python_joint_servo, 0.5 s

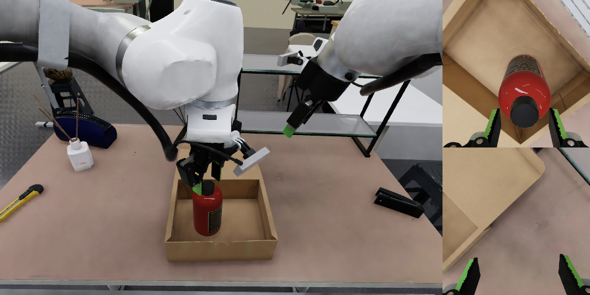R joints 29 -21 -5 -133 10 127 -30, 451 -182 222, 16 26 -95, 77 -64 -5, 88. L joints -52 -11 1 -127 1 115 83, 309 32 167, -1 1 -100, -75 67 1, 55. Camera -54 20 554, 78 -3 -62, 0 -100 4
right.servo_j([0.501, -0.361, -0.093, -2.328, 0.179, 2.225, -0.519])
right.gripper.move(0.088)
left.servo_j([-0.909, -0.186, 0.010, -2.209, 0.021, 2.011, 1.441])
left.gripper.move(0.055)

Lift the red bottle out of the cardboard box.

left.servo_j([-0.909, -0.180, 0.010, -2.239, 0.019, 2.056, 1.441])
left.gripper.move(0.011)
